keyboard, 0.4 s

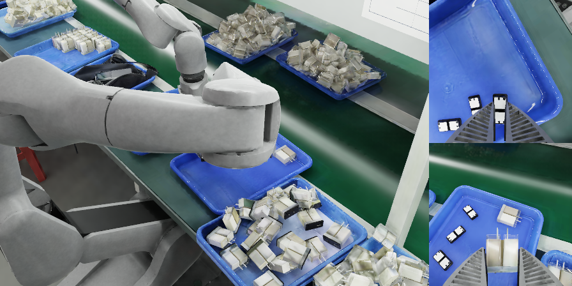R 112 798 940, 30 83 47, 85 -1 -52, 46. L -37 854 997, 8 100 1, -99 8 -11, 14. Camera 910, -1 64 77, 100 1 0

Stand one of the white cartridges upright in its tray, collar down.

R> d5 r15 s4 i6 q4 l3 x6 L> a1 f19 s6 x5
